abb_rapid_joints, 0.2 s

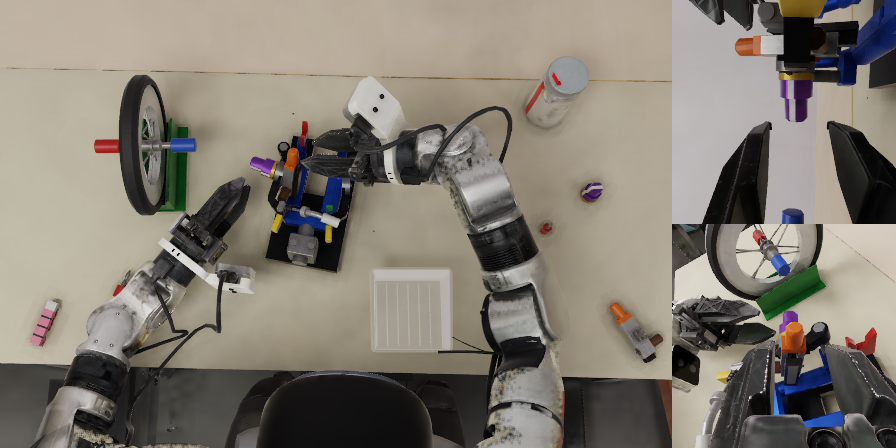R joints -67 -22 20 23 32 53 51, 353 43 142, 13 89 -44, 89 -30 -35, 28. L joints -9 48 -16 7 51 -25 23, 324 133 88, 82 -57 6, 4 -4 -100, 30. Camera 72 8 938, 25 1 -97, 5 -100 0
T_ROB_R: MoveAbsJ [-67.2,-22.0,20.4,23.1,32.5,53.4,51.4], vmax, fine, tool0;
T_ROB_R: g_MoveTo 28.4;
T_ROB_L: MoveAbsJ [-9.1,47.6,-16.0,6.6,50.5,-25.0,23.2], vmax, fine, tool0;
T_ROB_L: g_MoveTo 29.9;

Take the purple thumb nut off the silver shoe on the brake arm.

T_ROB_R: MoveAbsJ [-67.7,-20.4,20.5,25.0,32.2,52.5,51.0], vmax, fine, tool0;
T_ROB_R: g_MoveTo 28.3;
T_ROB_L: MoveAbsJ [-11.1,46.7,-16.5,8.0,50.7,-24.7,22.9], vmax, fine, tool0;
T_ROB_L: g_MoveTo 29.8;
